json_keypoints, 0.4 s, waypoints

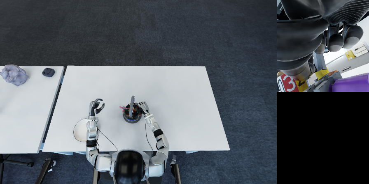R 397 16 143, 7 94 -32, 75 16 64, 0, tips -42 85 123, -38 98 122, -32 75 77, -47 78 73, -57 81 60. L 352 220 277, 59 -81 2, 68 51 52, 19, tips 14 80 130, 12 113 129, 14 81 76, 29 84 75, 42 84 66. Camera -6 -28 1121, 48 2 -88, 8 -100 2
{"right": {"points": [388.3, -97.4, 181.1, 389.2, 14.3, 136.2, 404.2, 17.6, 149.0], "thumb": [-42.0, 84.6, 122.8], "index": [-38.0, 97.9, 122.2], "middle": [-32.5, 75.4, 77.3], "ring": [-47.1, 77.8, 72.9], "little": [-57.0, 80.7, 59.9]}, "left": {"points": [280.5, 316.6, 275.5, 365.1, 230.0, 287.8, 338.1, 209.8, 267.2], "thumb": [14.2, 80.1, 129.9], "index": [11.7, 112.9, 129.1], "middle": [13.9, 81.3, 76.4], "ring": [29.1, 83.8, 74.7], "little": [42.4, 84.4, 66.2]}}

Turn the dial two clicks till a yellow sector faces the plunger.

{"right": {"points": [379.7, -111.6, 191.8, 380.2, 0.4, 147.5, 395.2, 3.7, 160.4], "thumb": [-42.0, 84.5, 122.9], "middle": [-32.5, 75.4, 77.4]}, "left": {"points": [280.5, 316.7, 275.6, 366.5, 231.2, 288.9, 336.7, 208.8, 266.1], "thumb": [14.2, 80.3, 129.9], "index": [11.8, 112.3, 128.9]}}
